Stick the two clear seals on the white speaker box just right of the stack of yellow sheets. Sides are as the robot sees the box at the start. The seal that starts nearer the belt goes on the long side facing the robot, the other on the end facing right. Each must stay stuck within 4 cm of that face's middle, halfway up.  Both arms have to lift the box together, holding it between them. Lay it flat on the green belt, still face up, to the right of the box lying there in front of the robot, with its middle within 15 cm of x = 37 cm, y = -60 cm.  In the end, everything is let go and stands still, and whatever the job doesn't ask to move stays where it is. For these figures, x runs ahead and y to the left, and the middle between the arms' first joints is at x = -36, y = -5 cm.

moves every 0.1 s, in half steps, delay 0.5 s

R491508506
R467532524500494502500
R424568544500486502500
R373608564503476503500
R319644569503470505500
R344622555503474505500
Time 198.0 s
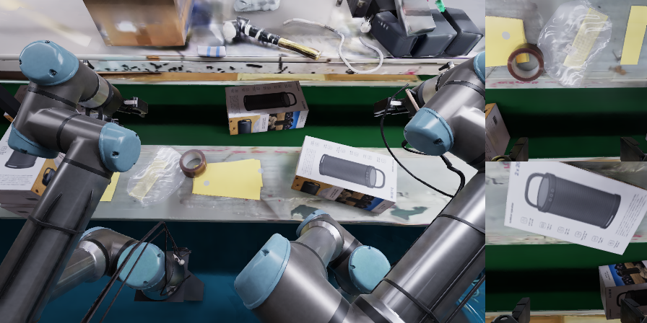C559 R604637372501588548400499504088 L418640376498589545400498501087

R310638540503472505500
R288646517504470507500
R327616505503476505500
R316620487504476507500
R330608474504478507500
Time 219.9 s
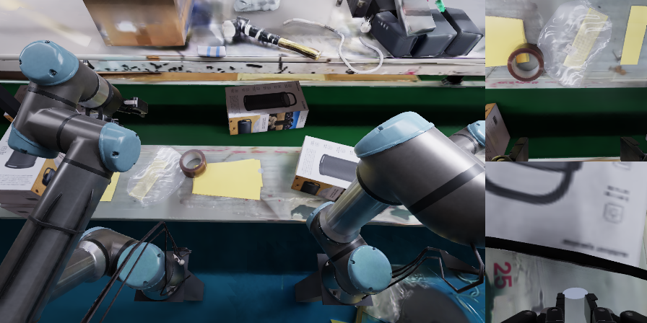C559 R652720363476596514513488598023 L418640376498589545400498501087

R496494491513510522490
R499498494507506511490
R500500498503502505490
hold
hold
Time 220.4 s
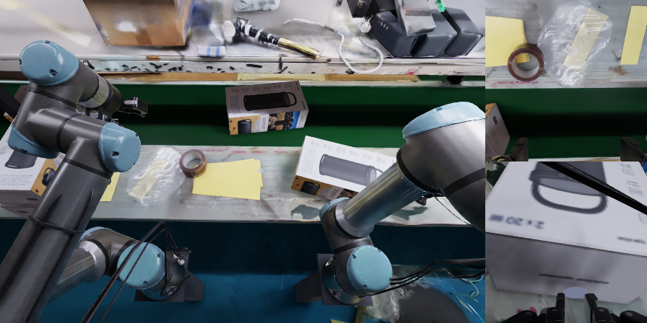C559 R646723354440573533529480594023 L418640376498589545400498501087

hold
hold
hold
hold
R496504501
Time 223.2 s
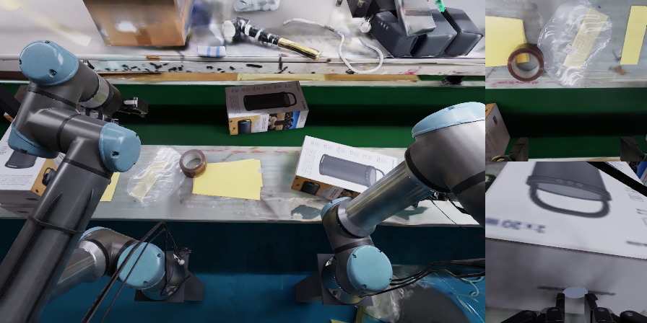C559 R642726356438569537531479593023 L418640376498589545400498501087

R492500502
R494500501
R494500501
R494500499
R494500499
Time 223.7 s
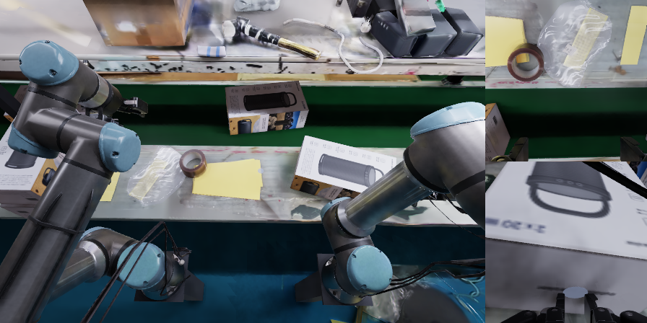C559 R641726356438569537531479593023 L418640376498589545400498501087

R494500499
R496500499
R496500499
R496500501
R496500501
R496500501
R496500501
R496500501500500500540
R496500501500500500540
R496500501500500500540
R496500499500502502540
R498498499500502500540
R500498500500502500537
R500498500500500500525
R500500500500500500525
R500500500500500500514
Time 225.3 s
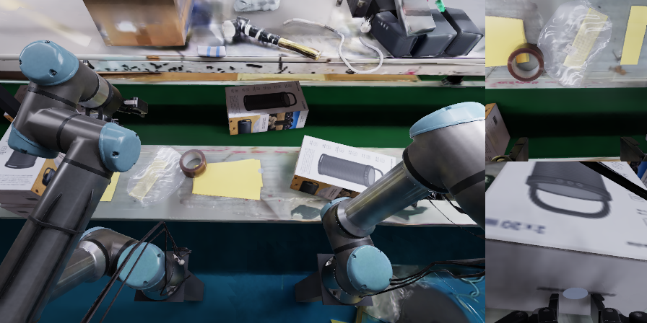C559 R641726356438569537531479593051 L418640376498589545400498501087

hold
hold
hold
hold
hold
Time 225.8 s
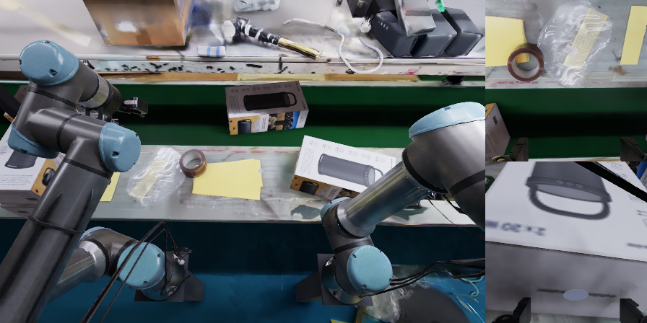C559 R640726356438569537532479592088 L418640376498589545400498501087

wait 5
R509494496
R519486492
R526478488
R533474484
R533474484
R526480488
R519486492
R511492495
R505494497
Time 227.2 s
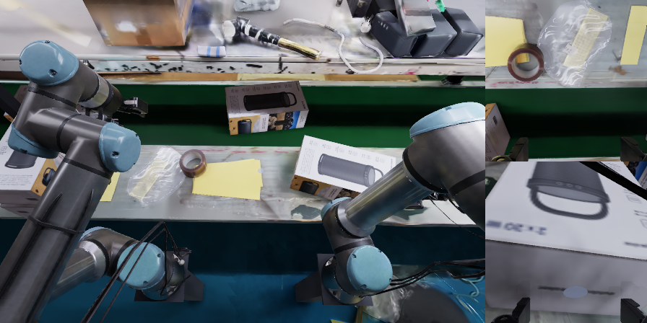C559 R642724355438569537532479592088 L418640376498589545400498501087

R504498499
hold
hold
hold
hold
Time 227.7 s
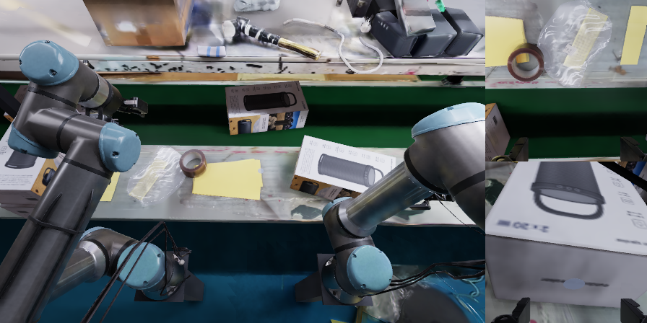C559 R645722354438569537532479592088 L418640376498589545400498501087

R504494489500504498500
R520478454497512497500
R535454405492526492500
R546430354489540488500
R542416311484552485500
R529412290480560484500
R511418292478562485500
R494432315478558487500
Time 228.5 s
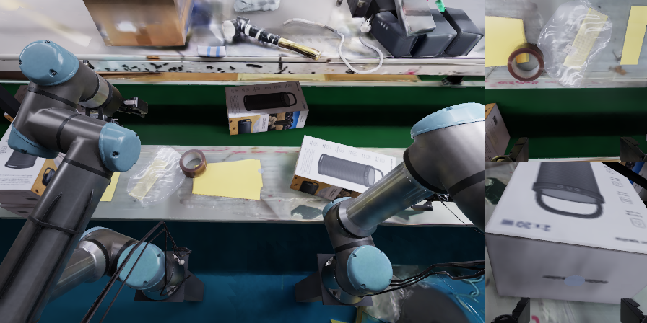C559 R647720351440570538534479592088 L418640376498589545400498501087

R485450358483546490500
R484470407488532494500
R488484447493518497500
R492492473496510499500
R493496489
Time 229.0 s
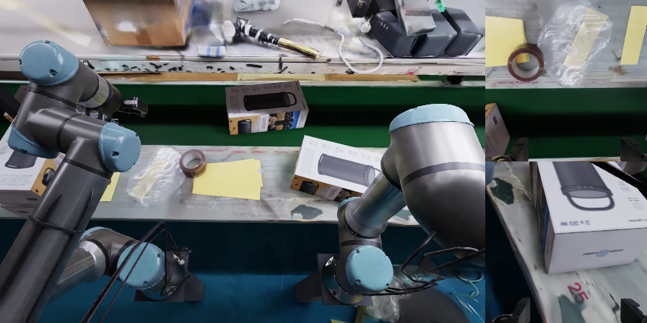C559 R653708322458578546557483580088 L418640376498589545400498501087

R495500495
R496500499
hold
hold
hold
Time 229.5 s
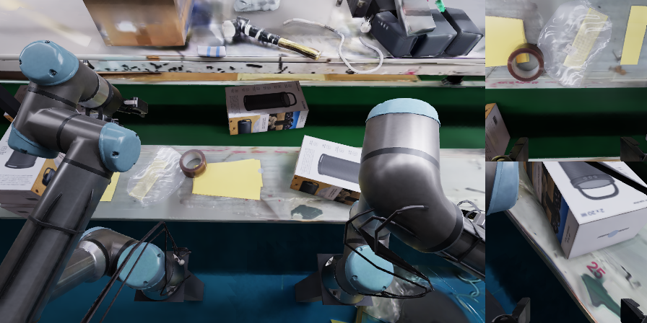C559 R652704311467582547567485573088 L418640376498589545400498501087

hold
hold
hold
L507504504500502500500
L525516521498510499500
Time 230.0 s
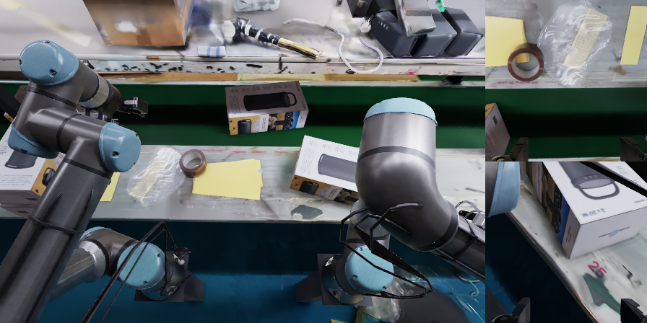C559 R651704311467582547567486573088 L418640376498589545400498501087

L556534545498522499500
L593558571495538497500
L633584594495552495500
L669610610492568492500
L702638617493580489500
L663614591494566491500
L682632585498574490500
L698652575499582488500
L661624557500566490500
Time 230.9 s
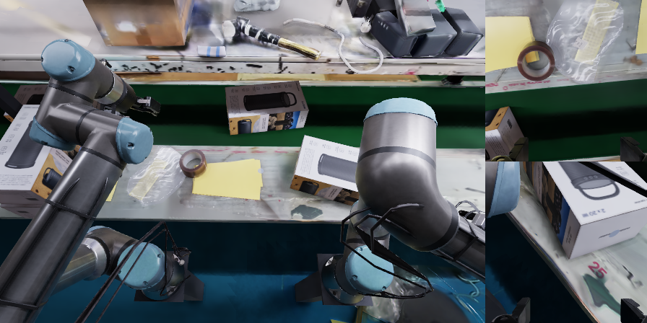C559 R651704311467582547567486573088 L430648385507590542402499518087

L682648548503576487500
L696668532505584485500
L657638521505568486500
L671658503506578482500
L677670483510584479500
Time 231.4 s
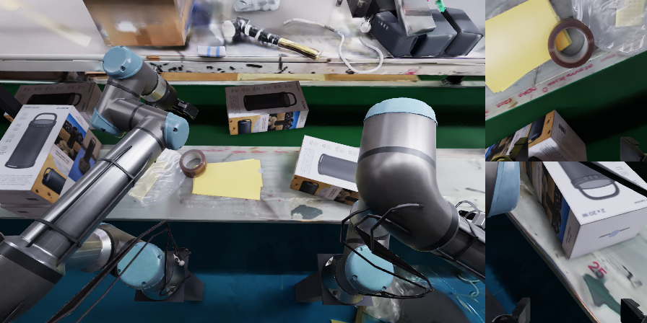C559 R651704311467582547567486573088 L458668399527590533416505554087

L684686463513592474500
L645650462510574479500
L637650445513574476500
L625646430513572476500
L618646417516574474500
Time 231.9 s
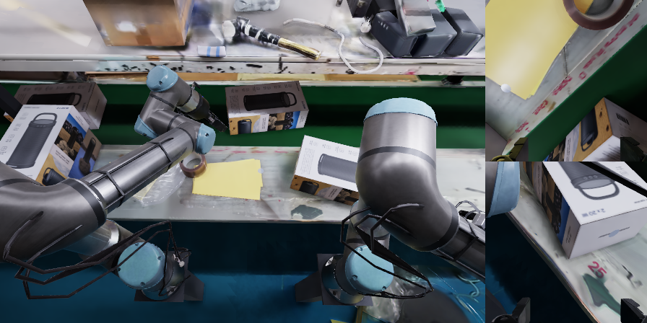C559 R651704311467582547567486573088 L484690403545587521444509582087

L608638409516572472500
L590622409514564474500
L569598418513552476500
L549570435509538484500
L529546456506526488500
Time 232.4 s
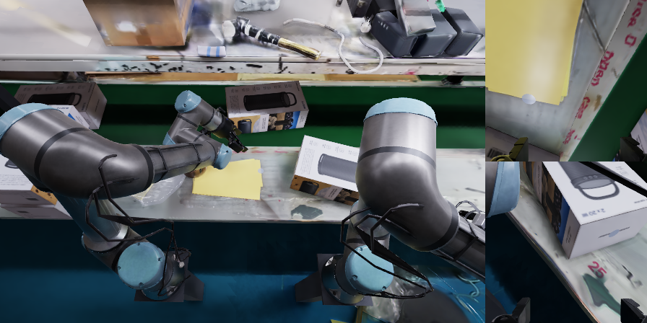C559 R651704311467582547567486573088 L506714396561579505482507598087

L516526474503514493500
L509514486501508496500
L504506493
L503504495
L501502498
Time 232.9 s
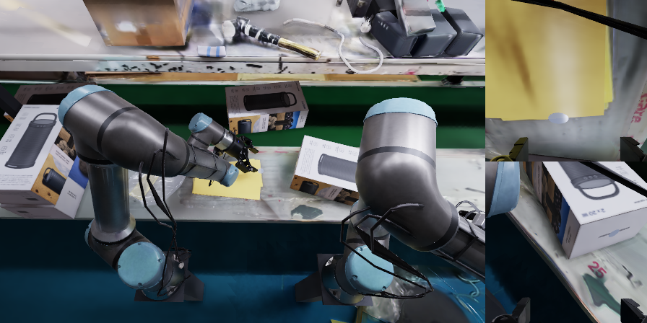C559 R651704311467582547567486573088 L518729385569572491511501599087

hold
hold
hold
hold
L501504498500500500460
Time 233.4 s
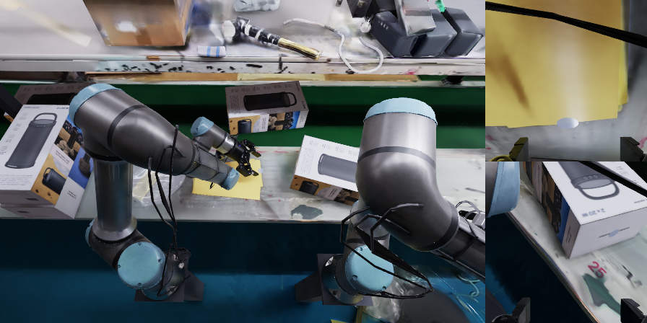C559 R651704311467582547567486573088 L519731383570571489515500599087

L505506497500500500460
L507510494500500500460
L507510494
L507510494500500502460
L507510496500500502471
L507510496500500502485
L506508499500498500486
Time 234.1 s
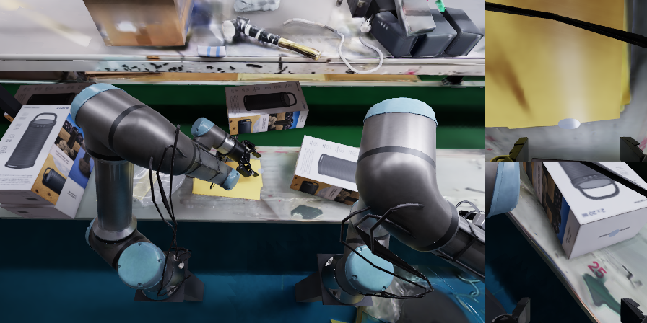C559 R651704311467582547567486573088 L519732383570570489515500599078

L504508499500498500491
L504506499
L504506499
L504506499
L504508501
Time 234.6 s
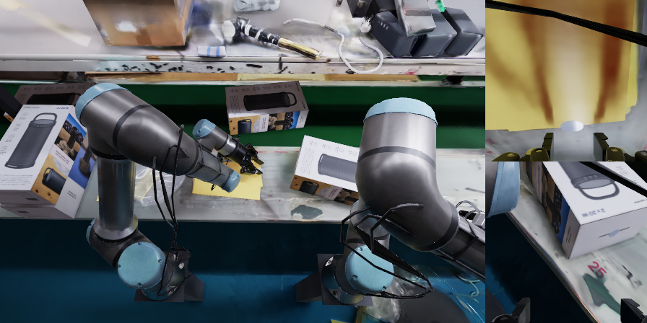C559 R651704311467582547567486573088 L520733382570571489515500599035

L502506501
L502506501
L504506501
L504506501
L504506501
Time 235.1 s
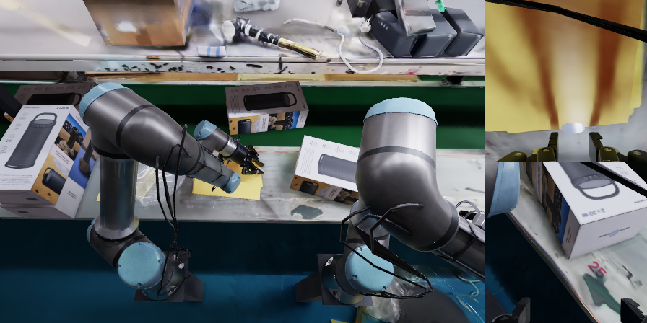C559 R651704311467582547567486573088 L521734382570571489515500599033

L504506501
L504506501
L502504501
L502502501
hold
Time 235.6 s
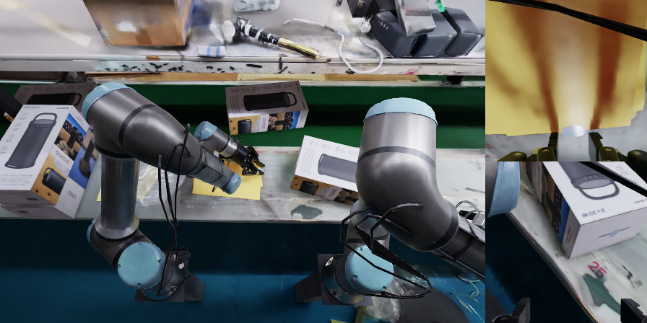C559 R651704311467582547567486573088 L522735381570571489515500599033

hold
hold
L500500502500500500490
L500500502500500500490
L500500502500500500490
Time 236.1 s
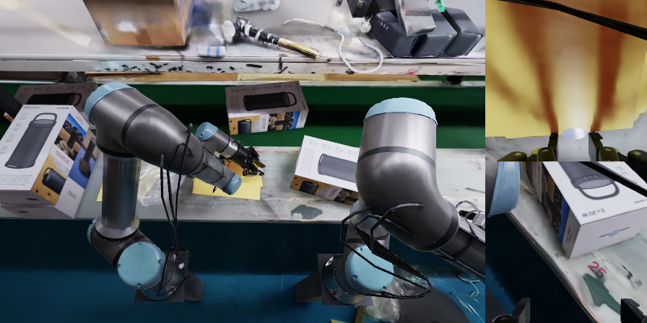C559 R651704311467582547567486573088 L522736381570571489515500599033

hold
hold
hold
L498488500500500500486
L500476500500500500486
L500464498500500500486
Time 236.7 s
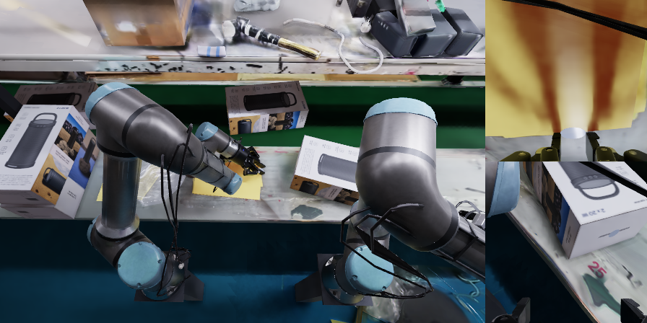C559 R651704311467582547567486573088 L522736382570571490515500599023

L500454500
L500450500
L500450500
L500448500
L500456500
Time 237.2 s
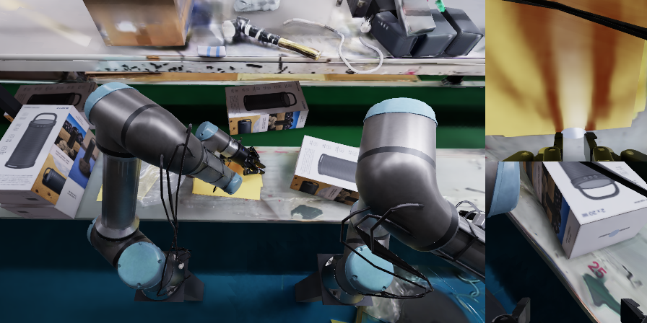C559 R651704311467582547567486573088 L522734382570571489515500599023

L500466500
L500478500
L500486502
L500492502
L500494502
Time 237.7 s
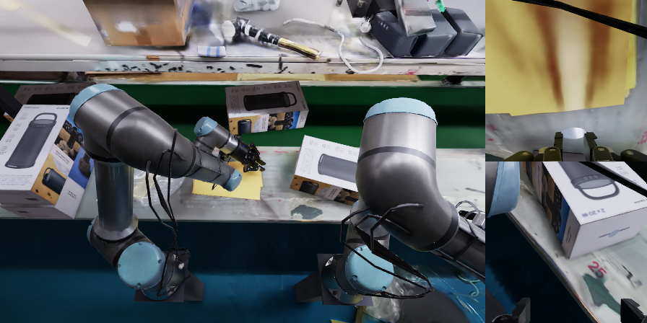C559 R651704311467582547567486573088 L522728381570571489515500599023

L500496502
hold
hold
hold
hold
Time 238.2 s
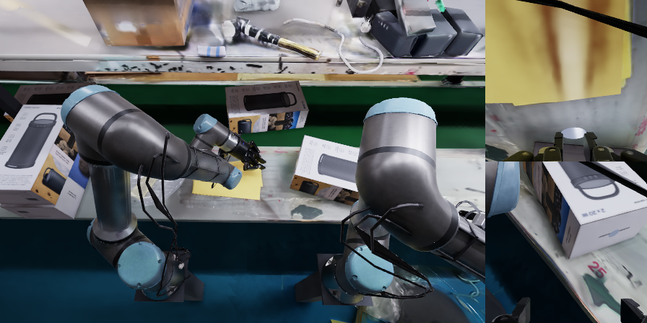C559 R651704311467582547567486573088 L522725381570571489515500599023

hold
L506504490506506501490
L524514470521516503490
L547526438545534506490
L571534401570554508490
L589536370594570509490
L596526346613584509490
L594510330624592504490
L585488326630592501490
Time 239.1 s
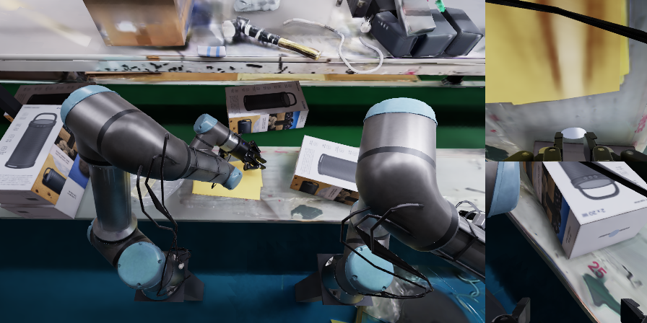C559 R651704311467582547567486573088 L524725380569572491518495598023

L569468330626588495490
L550454347615578492490
L534448371599566491490
L520454403574548491490
L510466436548532495490
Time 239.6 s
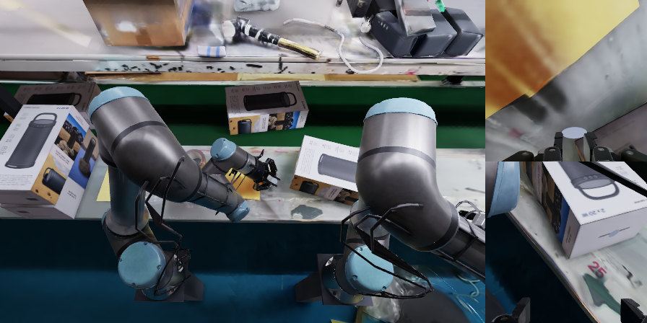C559 R651704311467582547567486573088 L537730359565576504554450568023

L504478462528518496490
L502488481514508499490
L500496490506504499490
L499498496
hold
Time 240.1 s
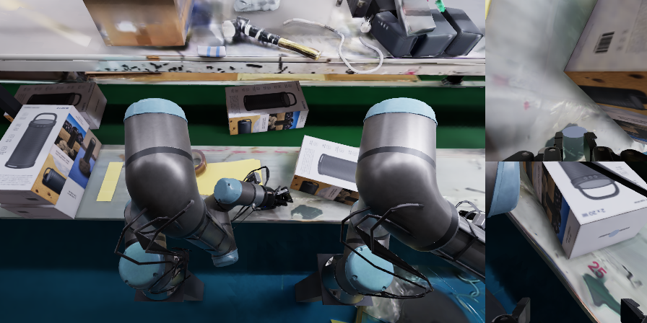C559 R651704311467582547567486573088 L544723339572567518566426512023

hold
hold
hold
hold
L524500507506498499490
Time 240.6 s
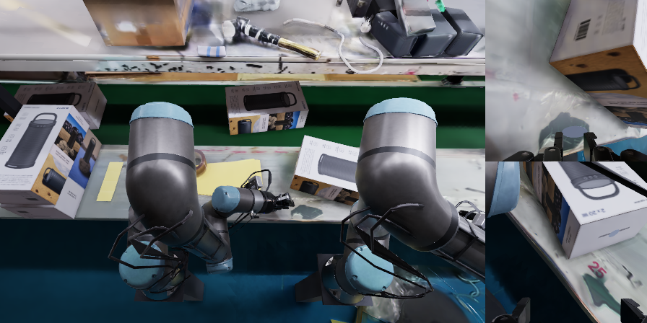C559 R651704311467582547567486573088 L544721337573565519566425505023

L583496522519496492490
L657492537536490479490
L720492543550486468490
L747500537557480462490
L733510522554478461490
L683516509543478465490
L619514501529484475490
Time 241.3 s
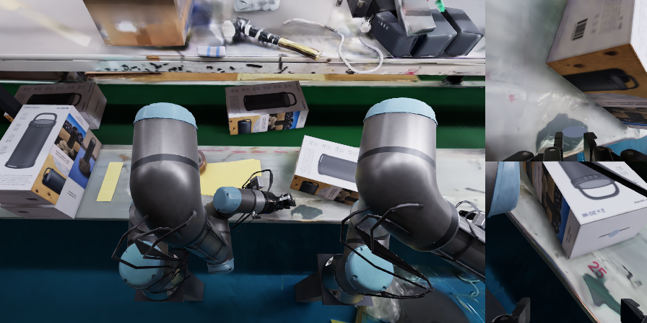C559 R651704311467582547567486573088 L549722338574563522564424502023

L569510498517490484490
L534506498508494492490
L516502500503498497490
L508500500
hold
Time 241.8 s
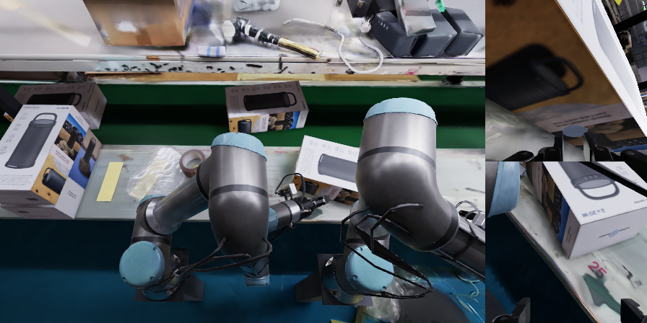C559 R651704311467582547567486573088 L582722343581540544550415486023

hold
hold
hold
hold
hold
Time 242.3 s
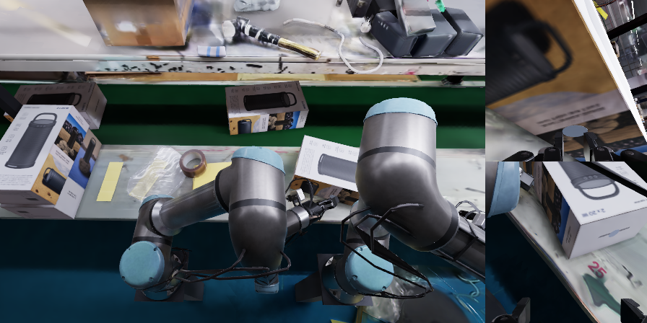C559 R651704311467582547567486573088 L587723342581536547547413484023

L503502503
L509504504
L512506507
L514508509
L514508509
L514508509
L514508509
L512508507
L510506506
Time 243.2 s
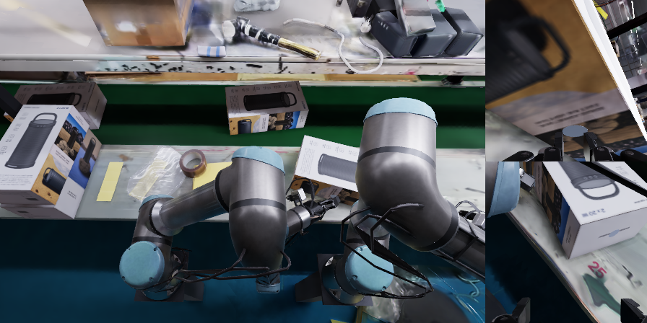C559 R651704311467582547567486573088 L588723343581536547548414484023

L508506506
L506504509
L504504509
L504502509
L502502510
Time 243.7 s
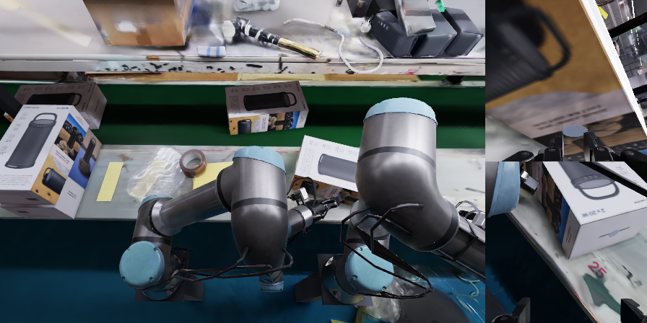C559 R651704311467582547567486573088 L590724344581536547548414484023

L502502510
L502502510
L502502510
L502502510
L502502510
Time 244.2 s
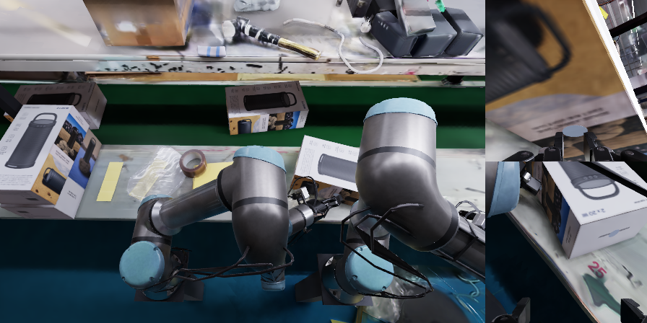C559 R651704311467582547567486573088 L591724345581536547548414484023

L501502512
L501502512
L500502510
L500502508
L499502506
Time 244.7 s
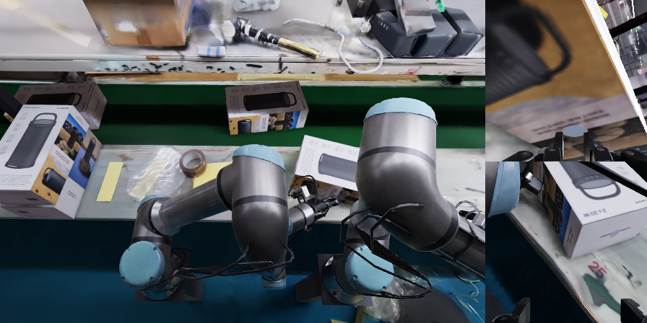C559 R651704311467582547567486573088 L591724346581536547548414484023

L499502506
L499502504
L499502504
L499502504
L499502504
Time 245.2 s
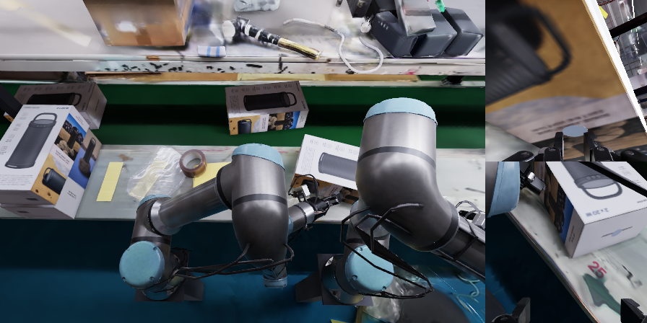C559 R651704311467582547567486573088 L592724347581536546548414484023

L499502504
L499502504
L499502504
hold
hold
hold
L499502502502498500515
L499502502502498500515
L499502502500498500515
L499502502500498500515
L499502502500500500513
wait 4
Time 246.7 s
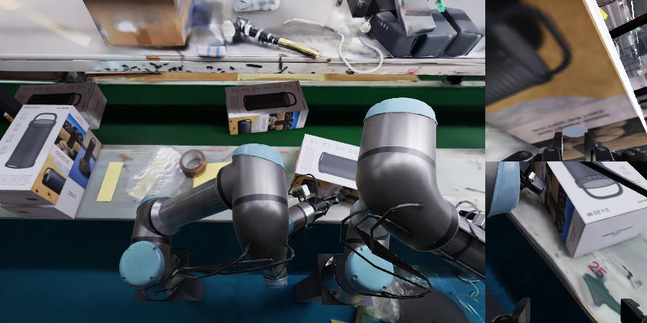C559 R651704311467582547567486573088 L592724347581535547548414484038

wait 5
L497498497
L494496493
L489494490
L489492488
L489490488
L489490488
L491490490
L491490490
L494492491
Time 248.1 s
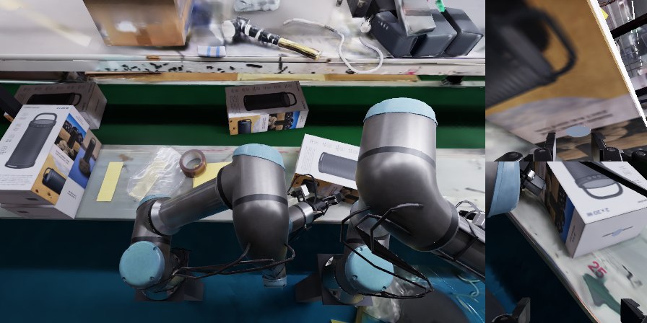C559 R651704311467582547567486573088 L591725347581536547548414484038

L494492491
L494492491
L494494493
L494494493
L494494493
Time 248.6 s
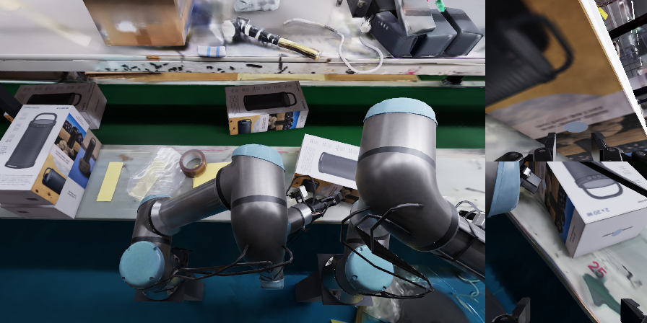C559 R651704311467582547567486573088 L589724345581536547548414484038

L494494493
L494494493
L494492493
L494492493
L496492493
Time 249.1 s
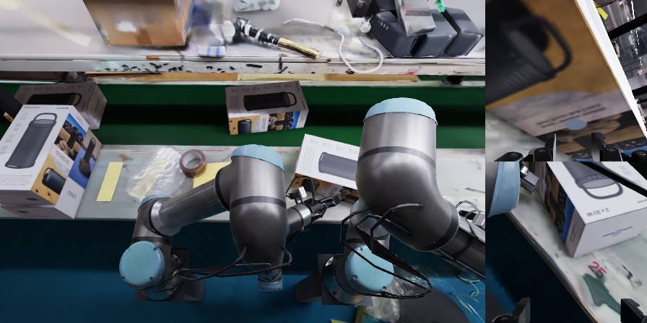C559 R651704311467582547567486573088 L588723344581536547548414484038

L496494493
L497494495
L499496496
L500496498
L500496498
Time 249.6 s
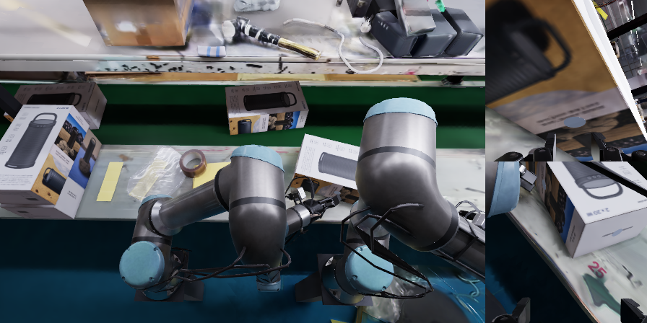C559 R651704311467582547567486573088 L587723344581536547548414484038

hold
hold
hold
hold
hold
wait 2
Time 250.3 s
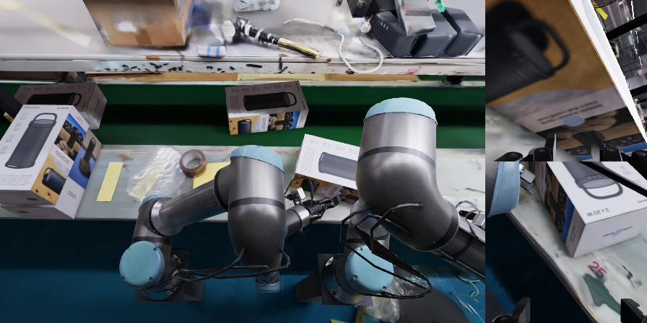C559 R651704311467582547567486573088 L587722343581536547548414484038

L498500500500500502500
L494496501506504509500
L486490503512508518500
L475482506519514530500
L459476510526522543500
L439474510533528554500
L416474511537536563500
L393476508542544572500
L366482505543550578500
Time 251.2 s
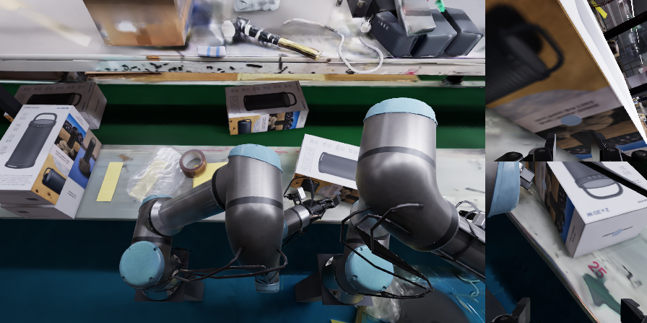C559 R651704311467582547567486573088 L586721343580538547551416480038

L340490500542558583500
L316502494538564586500
L294514487535568586500
L275526478530572585500
L263536471525574580500
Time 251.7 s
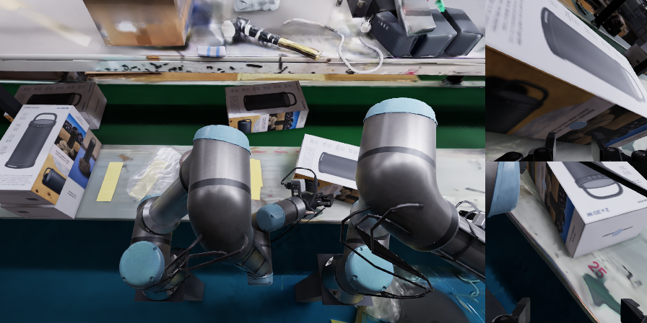C559 R651704311467582547567486573088 L575717344573553542568441456038

L255546463520576577500
L256554456514574571500
L263560451509572566500
L279562449503566559500
L299560448499560549500
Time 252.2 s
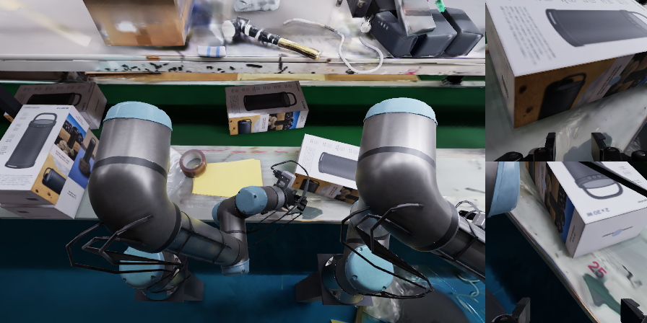C559 R651704311467582547567486573088 L546718343557576532564483425038

L327556452497552542500
L359548459495542532500
L396536469495530524500
L434524481497520515500
L462514488498512509500
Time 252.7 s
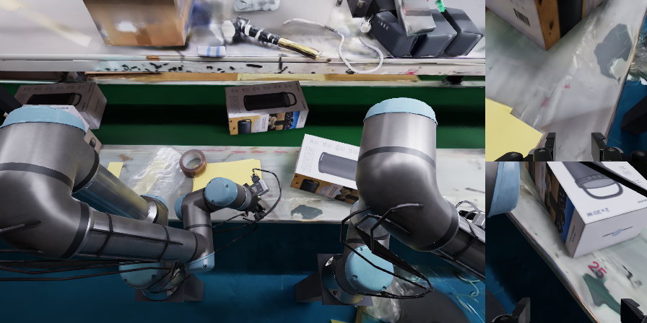C559 R651704311467582547567486573088 L511726336537591519534506406038

L480508494499506504500
L489504496
L494502499
hold
hold
